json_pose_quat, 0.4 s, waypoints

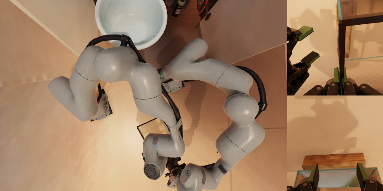R -543 -49 88, 29 3 -96, -8 100 1, 66. L -462 -52 151, -18 -35 -92, 97 9 -22, 6. Camera -109 41 962, 1 -10 -100, -35 -93 9
{"right": {"position": [-0.543, -0.049, 0.088], "rotation": [0.146, -0.040, 0.988, 0.009], "gripper": 0.066}, "left": {"position": [-0.462, -0.052, 0.151], "rotation": [0.048, 0.645, 0.738, -0.193], "gripper": 0.006}}

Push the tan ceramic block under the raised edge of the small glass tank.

{"right": {"position": [-0.544, -0.049, 0.089], "rotation": [0.145, -0.041, 0.989, 0.008]}, "left": {"position": [-0.461, -0.052, 0.150], "rotation": [0.050, 0.642, 0.741, -0.191], "gripper": 0.055}}
